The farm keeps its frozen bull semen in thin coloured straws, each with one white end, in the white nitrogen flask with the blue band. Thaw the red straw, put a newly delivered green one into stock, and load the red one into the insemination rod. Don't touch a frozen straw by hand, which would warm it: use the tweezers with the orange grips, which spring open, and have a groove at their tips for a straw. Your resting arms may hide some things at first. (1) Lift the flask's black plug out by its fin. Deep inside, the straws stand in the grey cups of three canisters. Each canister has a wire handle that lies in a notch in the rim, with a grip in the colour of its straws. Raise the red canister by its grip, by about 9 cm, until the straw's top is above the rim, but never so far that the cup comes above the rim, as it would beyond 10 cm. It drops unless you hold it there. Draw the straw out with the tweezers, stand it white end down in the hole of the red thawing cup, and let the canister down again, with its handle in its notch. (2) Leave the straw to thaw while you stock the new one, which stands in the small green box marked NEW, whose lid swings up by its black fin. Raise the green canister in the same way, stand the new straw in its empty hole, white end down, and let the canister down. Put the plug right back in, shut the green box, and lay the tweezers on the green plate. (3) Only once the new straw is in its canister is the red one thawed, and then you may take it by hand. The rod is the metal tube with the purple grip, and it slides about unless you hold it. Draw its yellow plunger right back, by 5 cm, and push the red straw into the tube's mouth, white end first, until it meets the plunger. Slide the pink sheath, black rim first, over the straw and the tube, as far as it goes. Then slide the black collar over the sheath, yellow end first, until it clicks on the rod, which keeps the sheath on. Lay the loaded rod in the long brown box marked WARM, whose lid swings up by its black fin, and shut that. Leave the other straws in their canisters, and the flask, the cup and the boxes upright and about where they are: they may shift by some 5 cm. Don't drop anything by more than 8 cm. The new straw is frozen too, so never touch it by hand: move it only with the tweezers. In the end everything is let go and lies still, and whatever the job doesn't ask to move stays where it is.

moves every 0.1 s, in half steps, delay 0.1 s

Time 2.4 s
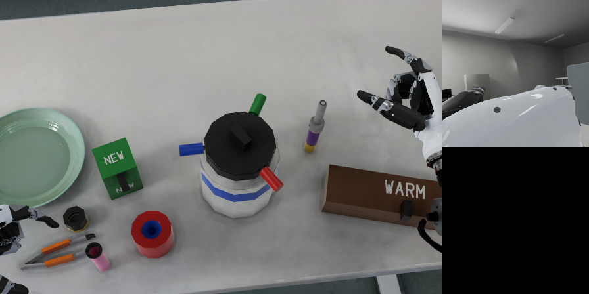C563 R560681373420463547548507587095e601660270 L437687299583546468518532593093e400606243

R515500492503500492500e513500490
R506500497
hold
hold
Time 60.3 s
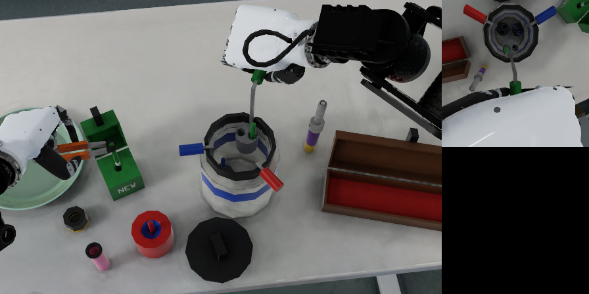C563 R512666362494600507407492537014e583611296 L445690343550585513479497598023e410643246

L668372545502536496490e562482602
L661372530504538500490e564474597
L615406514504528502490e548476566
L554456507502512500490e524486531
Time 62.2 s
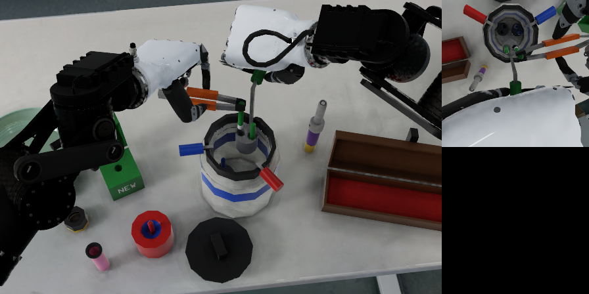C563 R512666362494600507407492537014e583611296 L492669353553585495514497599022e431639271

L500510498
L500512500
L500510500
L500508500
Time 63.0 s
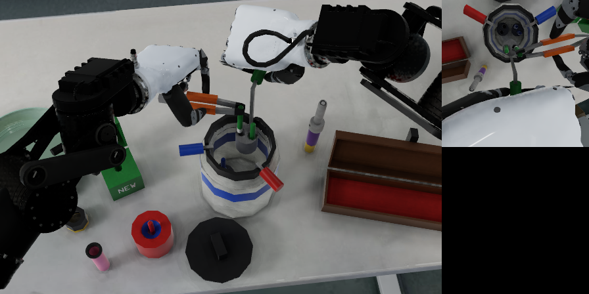C563 R512666362494600507407492537014e583611296 L492672353553585495514497599022e431640271

L500508500
L500508500
L500510498
L500512498
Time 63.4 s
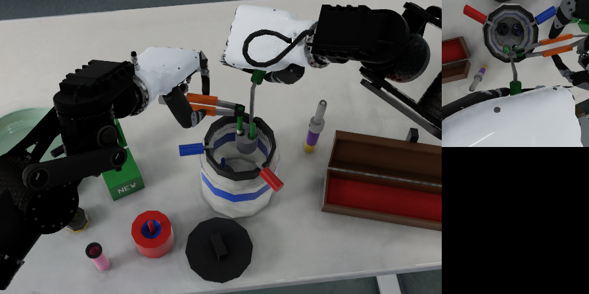C563 R512666362494600507407492537014e583611296 L491673353553585495514497599022e431641270

L500508500
L500506500
hold
hold
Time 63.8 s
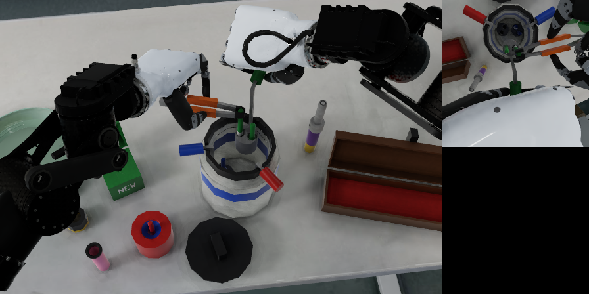C563 R512666362494600507407492537014e583611296 L492674353553585495514497599022e431641270

hold
L500512500
L502522500
L502526498
L502524498
L502520498
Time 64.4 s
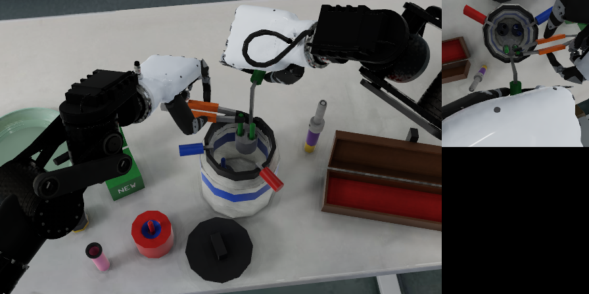C563 R512666362494600507407492537014e583611296 L492678353553585495514497599022e432642270

L502516498
L502508498498498500517
L502502500498498500517
L502500500500500500512
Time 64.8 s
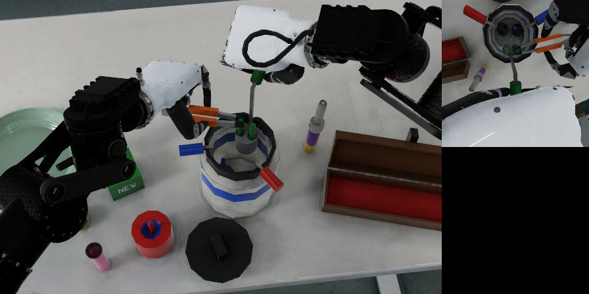C563 R512666362494600507407492537014e583611296 L492681353553585495513498599025e432643269

hold
hold
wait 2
L500488500
L500478500
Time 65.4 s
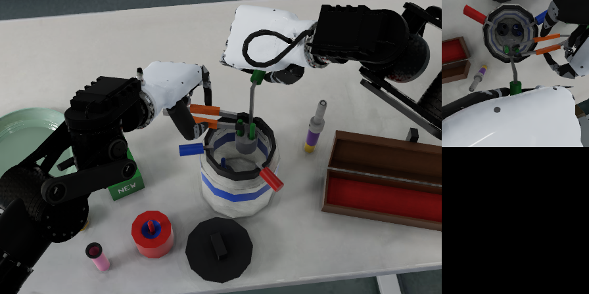C563 R512666362494600507407492537013e583611296 L492681353553585495513498599028e432643269

R502512500 L498472502
R502522500502502502492 L496474501
R502532498 L488478502
R500534496 L482482502
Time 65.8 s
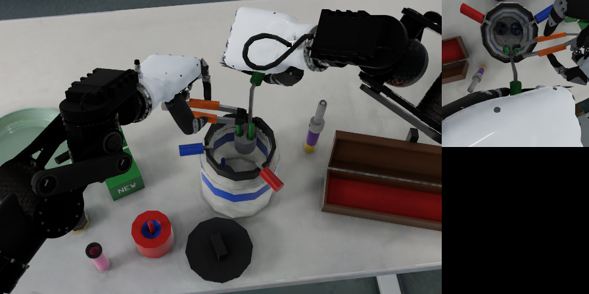C563 R512668362493599508408491537013e584613296 L491677353553585495513498599028e431642270

R502534498502500500492 L475488503
R500532498 L473492503
R500534496 L471492502
R498534498 L469492502
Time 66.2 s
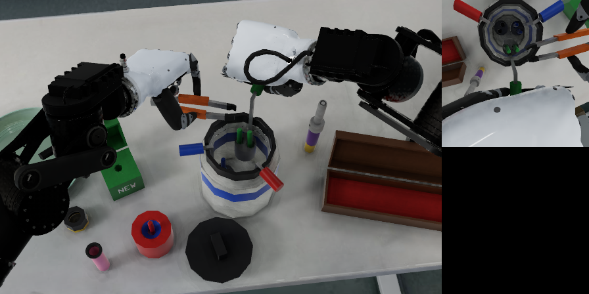C563 R512674362493599509408490538013e584616296 L487674353553585495513498599028e429641269

R498534498 L471492502
R498534498 L471490504
R500532498 L475486505
R500532498 L477482503
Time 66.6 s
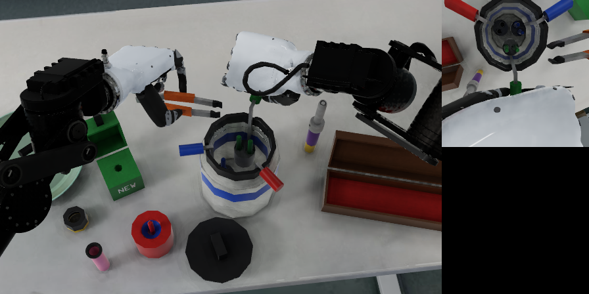C563 R512680362493599509408490537013e583619296 L482673354553585495513498599028e426639268

R500522498 L488488502
R498520498 L490486503
R498520500 L490482501
R498520498 L490484501
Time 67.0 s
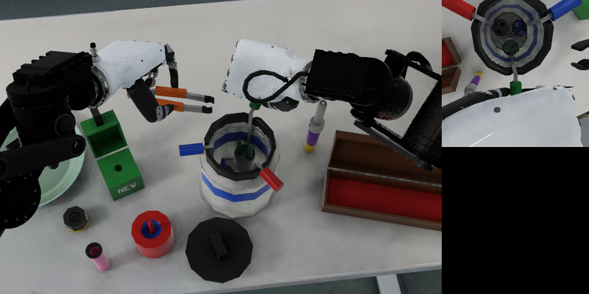C563 R512684363493599509408490537013e583621296 L480670354553585495513498599029e425638268

R498516498 L490484501
R498512498 L492484501
R500512500 L492482503
R500510500 L494488501e490482501
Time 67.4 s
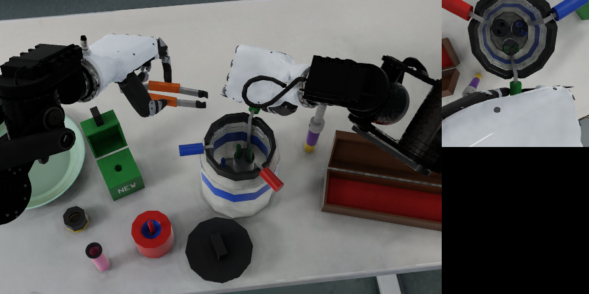C563 R512687363493599509408490538013e582623296 L478668354553585495513498599029e424636268

R500510498 L498492500e490484501
R498510498 L496494503
R498508498500500502535 L498496502
R498506498500500502535
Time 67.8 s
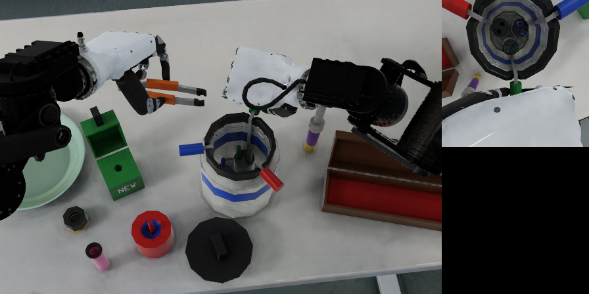C563 R512688363493599509408490538015e582623296 L477666354553585495513498599029e423634268

R500504498500500500522
R500502498500500500505
hold
hold
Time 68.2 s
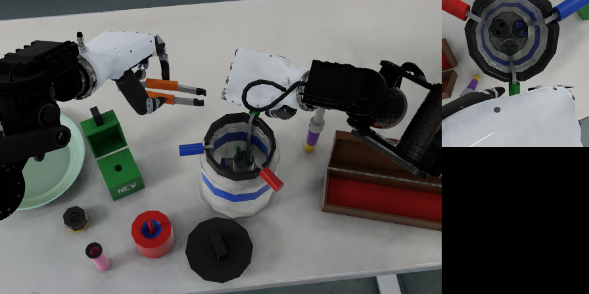C563 R512688362492599509408489537036e582624296 L477666354553585495513498599029e423634268

hold
R500496500
R500492500
R500490500
R500488500
R500488500
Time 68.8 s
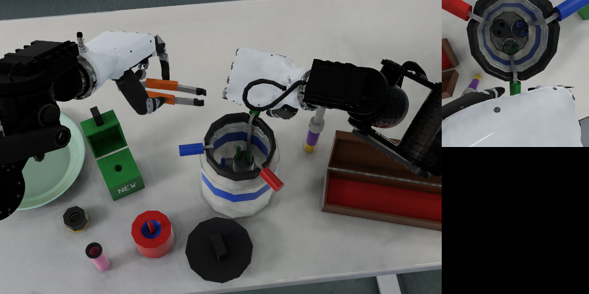C563 R512688362493599509408490538036e582623296 L477666354553585495513498599029e423634268

R500488500
R498488500
R498488500
R498488498
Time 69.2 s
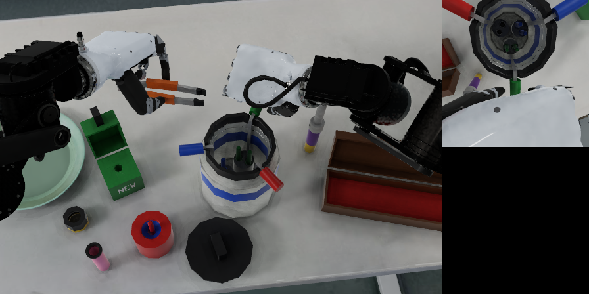C563 R512686362493599509408490538036e583622296 L477666354553585495513498599029e423634268

R500490498 Le496490501
R500490500 Le496488501
R500488502 L498494504
R498490500
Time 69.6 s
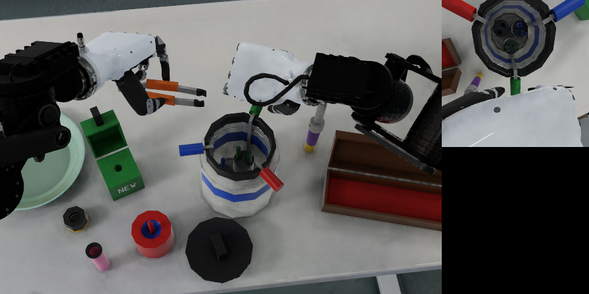C563 R512684362493599509408490538036e583621296 L477666354553585495513498599029e422633268

R498494500
R498496500
hold
hold
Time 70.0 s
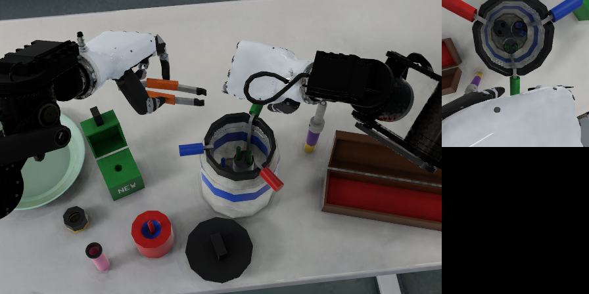C563 R512684362492599509408490538036e583621296 L477666354553585495513498599029e422633268

hold
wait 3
R499496496e502496500
R494490483500494500500e510490499
R490480467502486498500e518480498
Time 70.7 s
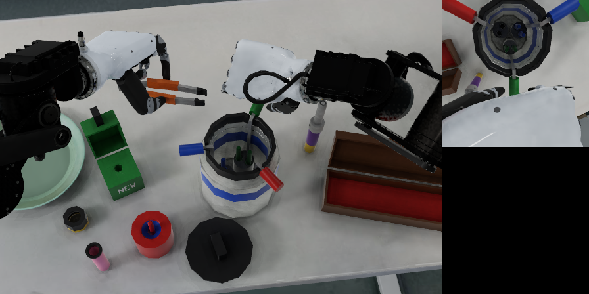C563 R512683361492599509408489537036e584620296 L477666354553585495513498599029e422632269

R490472450504480497500e529470498
R492466436504476497500e535464494
R495464425504476497500e539460491
R500466417502476496500e542458489
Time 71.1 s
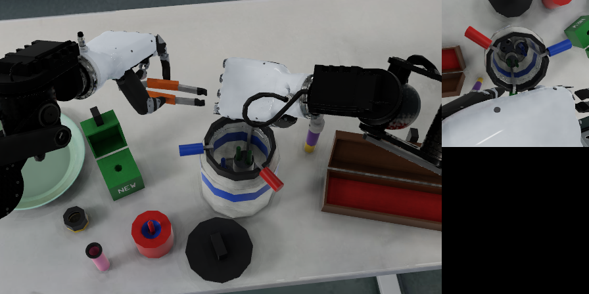C563 R509677349492599509403490523036e589614295 L477666354553585495513498599029e422632269

R505470412502476496500e540458487
R511476415502478496500e538462485
R511480425500480496500e532470486
R511486441500486496500e524478487
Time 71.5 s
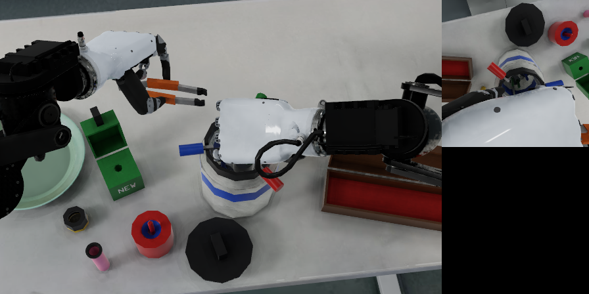C563 R509672332493599509400493506036e596607293 L477666354553585495513498599029e422632269

R511492463500492498500e515486492
R506498487e506494497
hold
hold
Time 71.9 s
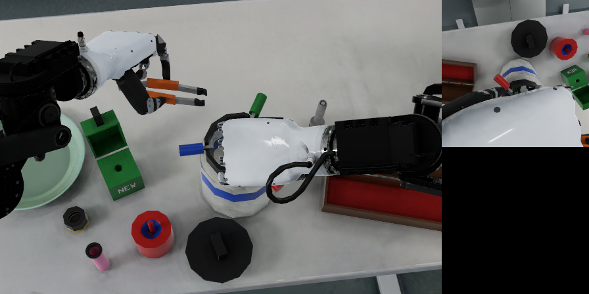C563 R511671325494599509400494500036e599605292 L477666354553585495513498599029e422632269

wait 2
R494516499500496500500e491506505
R477554493500486498500e468522514
R458604479501472494500e440542525
R447636455501460492500e420560526
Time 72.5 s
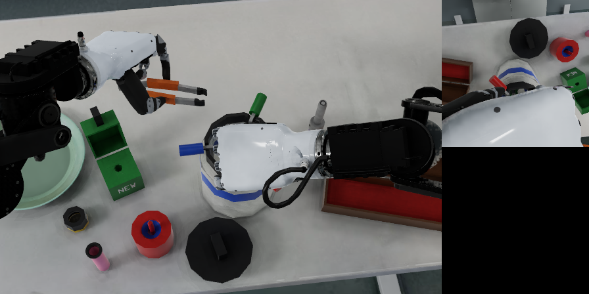C563 R508677325494599510400495494036e595607293 L477666354553585495513498599029e422632269

R446640435501456492500e415566520
R452620430499458494500e422560510
R467578445498470498500e447540503
R483534472498488500500e476518501
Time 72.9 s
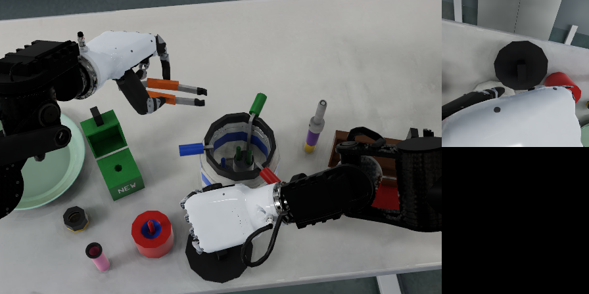C563 R500702315496599510406499466036e582617297 L477666354553585495513498599029e422632269

R495510491
hold
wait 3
L466514512500492498500e493508491
L381554532501468494500e478528467
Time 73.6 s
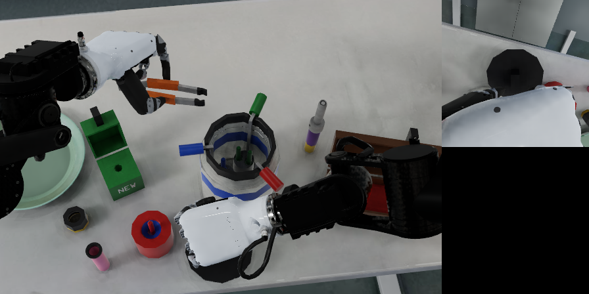C563 R498704313496600509407499464036e579619297 L477666355553585495512498599029e421633267

L276606532501444494500e462548437
L208648498498434502500e452554415
L311606478496460503500e471532444
L338594456495468507500e476524449
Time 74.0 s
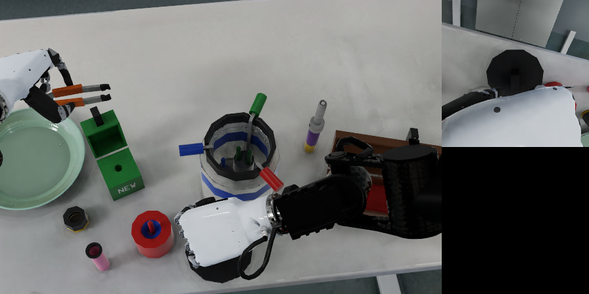C563 R498704313496600509407499464036e579619297 L436684359553584516478495597029e415640258

L368564461499474508500e483518460
L406554464493482507500e487510472
L483516488
L502500500
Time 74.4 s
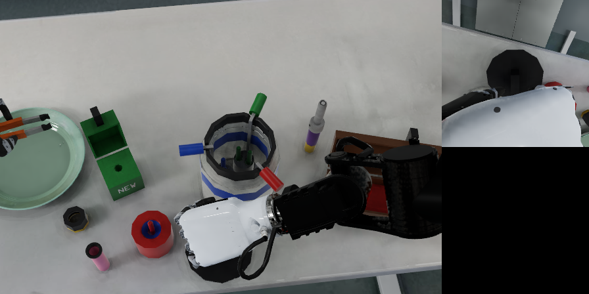C563 R498704313496600509407499464036e579620297 L415695353546586522465496593029e412643251

hold
hold
R500508502 L500512500
R500518502 L500522500
R500524500 L502530498
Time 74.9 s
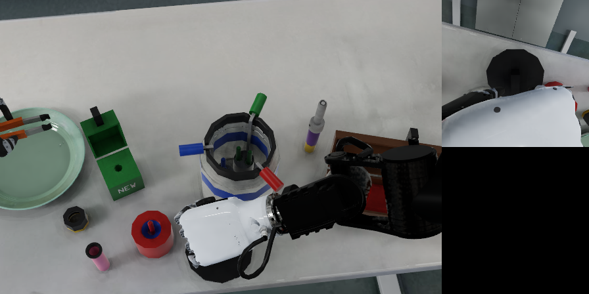C563 R498705313496600509407499464037e579620297 L414696354546586522465495594029e413643251

R498524498e482504500 L502530500
R498522498e480500500 L502532498
R496518500 L502530498
R496514501 L504528500
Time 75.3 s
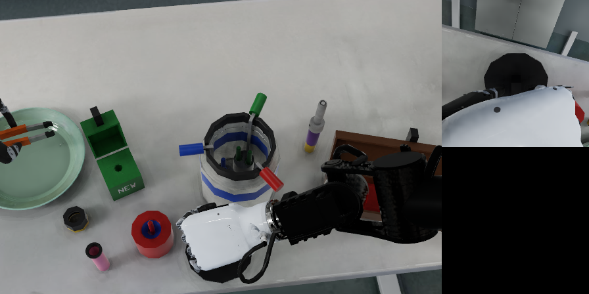C563 R498710313496600509407499464037e576622297 L414701354546586522465495594029e415645252

R500514500 L502530500
R500506498500498500460 L502528500
R500502498500498500460 L502528500
R500500500500500500488 L504528500
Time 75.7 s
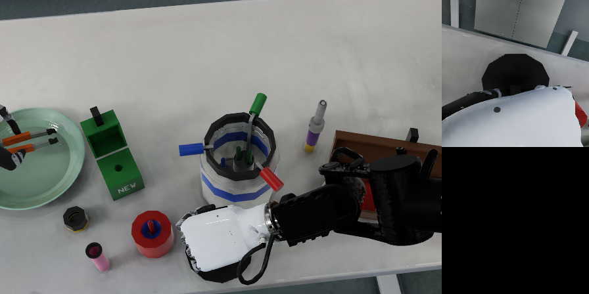C563 R498712313496600509407499463014e575623296 L414707353546586522465495594029e417646254

R500500500500500500492e492490501 L504528500
R500500500500500500492e490490501 L504528500
R498498500502498498492 L502528500500500498500
R500488500 L504528500
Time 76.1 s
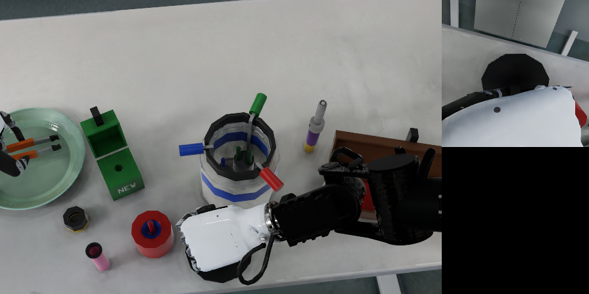C563 R498712313496599509407499463013e574622296 L414713353546586522465495593029e420648256

R500478500 L504528500
R500470502 L506522503
R500468504 L504516502
R501468504 L504508502500500498518
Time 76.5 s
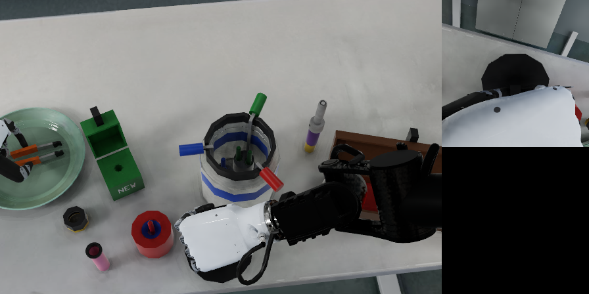C563 R498709313496600509407500463013e575619297 L414718353547586522465495593029e423648259

R501468504 L504502500500500500518
R501468504 L504500500500500500510
R500468504
R499468506 L498492498
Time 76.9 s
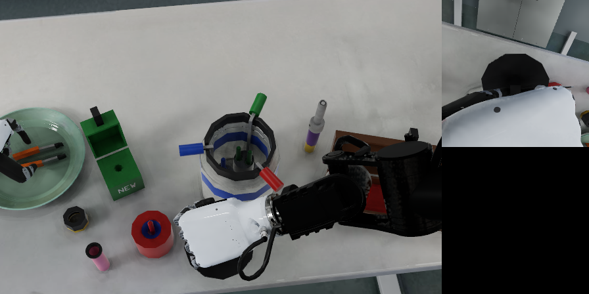C563 R498703313496600509407500463013e576615297 L415718354547585522465495593043e424648259

R500470504 L500482498
R501470504 L498476500
R501468504 L496476498
R500468504 L498476498
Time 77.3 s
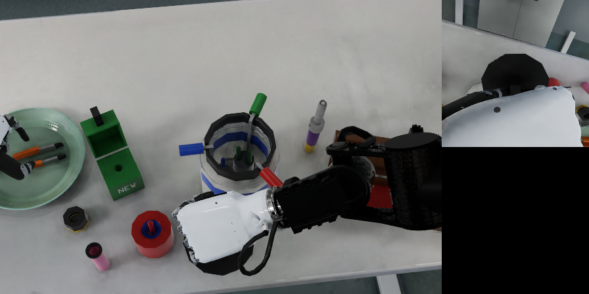C563 R498698313496600509407500463013e578611297 L415715354547585522465495593043e421648257

R500468504 L498476498
R500476504 L498486498
R501482504 L498496498
R502488502
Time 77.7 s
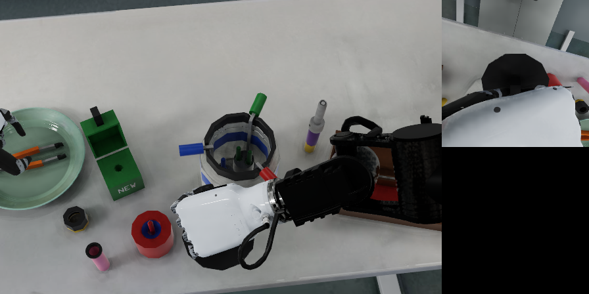C563 R498693313496599509407500463013e579608296 L415711354547585522465495593043e419647255

R500488502
R500488502
R500488502
R500492502
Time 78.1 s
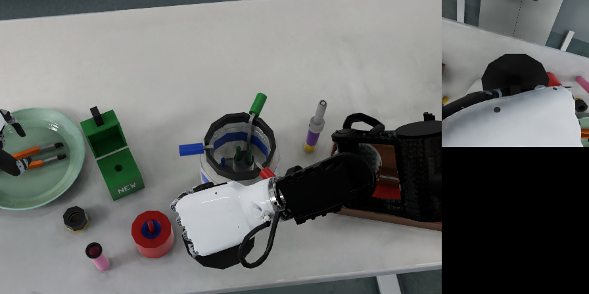C563 R498691313496599509407500463013e579607296 L415711354547585522465495593043e419647255

R500492502
R500492502
R500490502
R500488502
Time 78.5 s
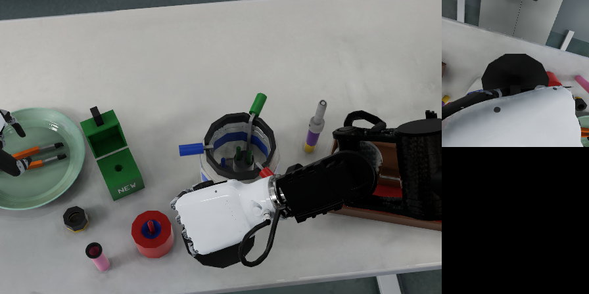C563 R498690313496599509407500463013e579606296 L415711353547585522465495593043e419647255

R500488502
R502488502
R502490502
R500494502
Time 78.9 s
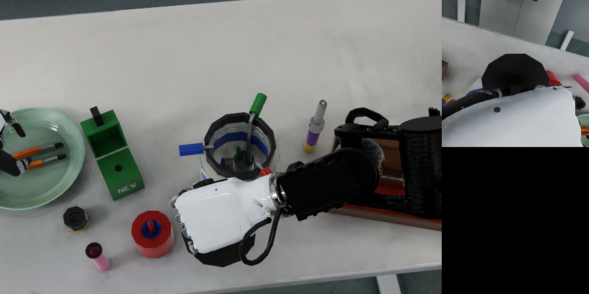C563 R498688313496599509407500463013e580605296 L415711353547585522465495593043e419647255

R500496502
hold
hold
R499490508500506502492e502494498
R497470522500520502492e512490498
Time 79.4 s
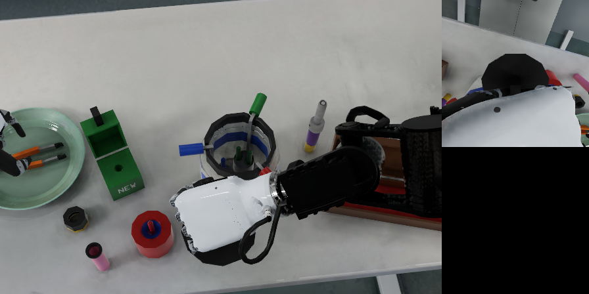C563 R498687313496599509407500463013e580604296 L415711353547585522465495593043e419647255

R499442538500534502492e523482495
R502424545502540502492e531476492
R513422542502540500492e533476490
R517432528500534500492e530478490
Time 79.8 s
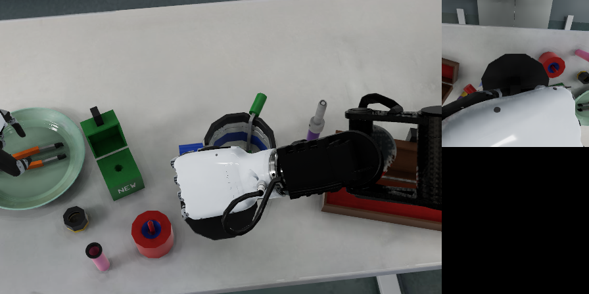C563 R498676320498599510401499486013e584601295 L415711353547585522465495593043e419647255

R514454518500522500492e521484493
R507480507500508500492e508492497
R502496502
hold
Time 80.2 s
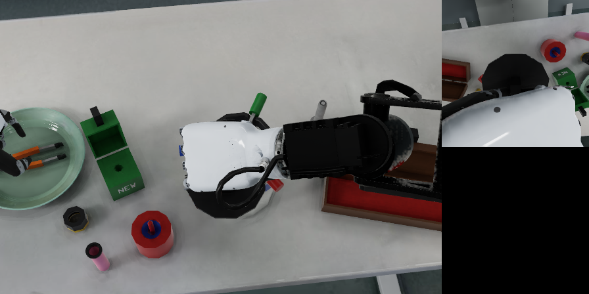C563 R500668323500599510400500499013e587599294 L415711353547585522465495593043e419647255

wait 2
R500500532502514502492e498512504
R510508598502544502492e488544513
R529524641500568502492e482570516
R539536610496560500492e484564512
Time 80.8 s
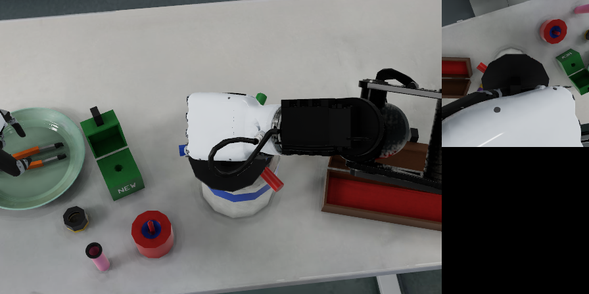C563 R502668336500599512402498520013e587603295 L415711353547585522465495593043e419647255

R521528541494528499492e491534505
R501512504
R496502498
hold
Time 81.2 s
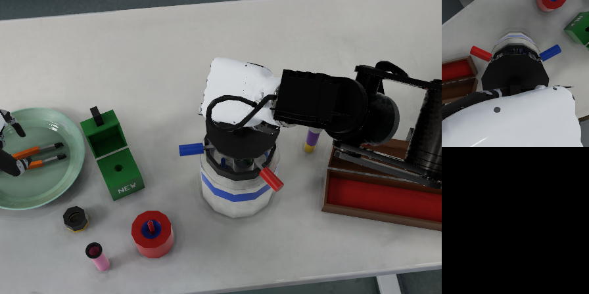C563 R506672346503600509408499538013e585610296 L415711353547585522465495593043e419647255

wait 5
L507494505500506504500e501496504
L528482516500518512500e500488514
L559466528501534524500e503476527
L578450536501548536500e503464537
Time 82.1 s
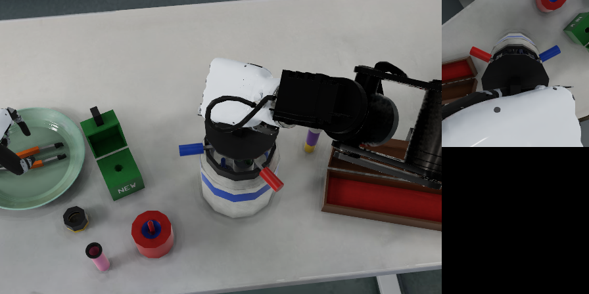C563 R506672346503600509408499538013e585610296 L418710354543589517473495596043e419646257

L586440537500556544500e505452543
L582434534501560553500e508444547
L571434529503560557500e509440543
L554438521503554559500e509438539
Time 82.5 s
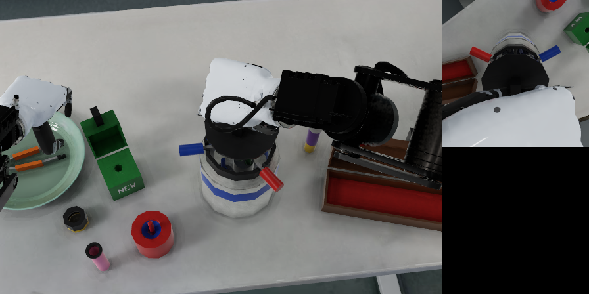C563 R506672346503600509408499538013e585610296 L434702359514599503516495599043e420637264

L534442516503546557500e510440533
L520448515502538549500e509446527
L511458511501528538500e508456519
L505470509503516525500e505472511
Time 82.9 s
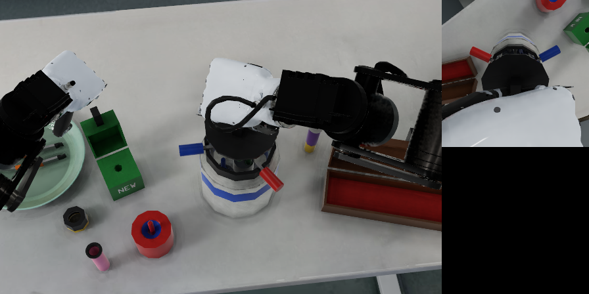C563 R506672346503600509408499538013e585610296 L439693361477597503545507589043e421627270

L505484505503508508500e501488504
L500494502
hold
hold
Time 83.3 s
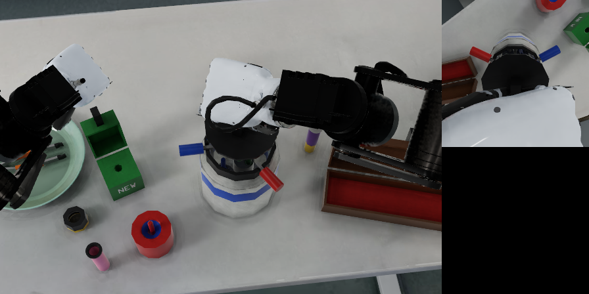C563 R506672346503600509408499538013e585610296 L440690362471595506549510587043e422624271

hold
R500510500 L502510498
R500520500502498502492 L505520495
R500526498 L505528491
R504528499 L507528489e504496502
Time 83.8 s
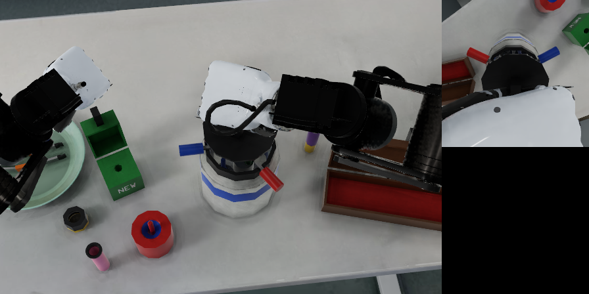C563 R505674346501600510407498537013e585611296 L440692361470595506549509587043e422624271

R502528500 L510518485e498488502
R502528500 L511496489
R502528500 L510488485
R502526502 L507490479
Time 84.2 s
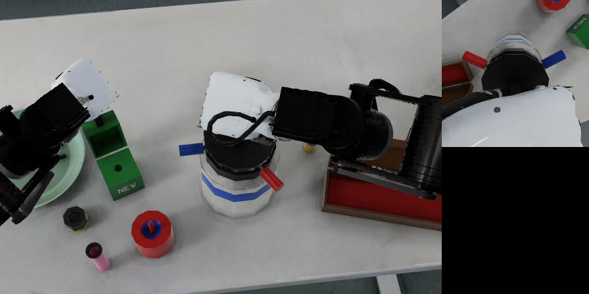C563 R505679345501600510407497537013e585614296 L442695358470595507549509587043e421623271

R502522500 L509486479
R502516500 L509486479
R502510502502500498533 L509488477
R502504502502500498533 L509490477
